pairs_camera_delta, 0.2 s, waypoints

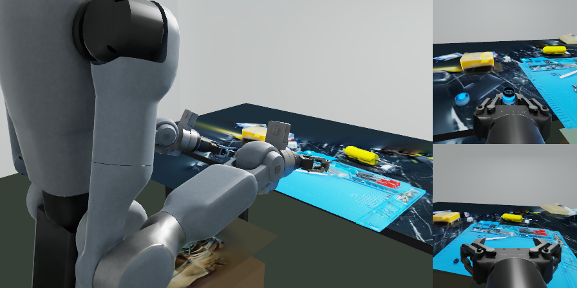R 251 41 1053, 57 0 83, 81 18 -56, 103. L 63 35 1358, 76 24 60, 54 28 -79, 29. Camera 511, 0 -94 -33

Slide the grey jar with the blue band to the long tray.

L: position x=+12 y=+9 z=-4 rotation rx=+0.3 ry=+0.9 rz=+0.3 grip=-14
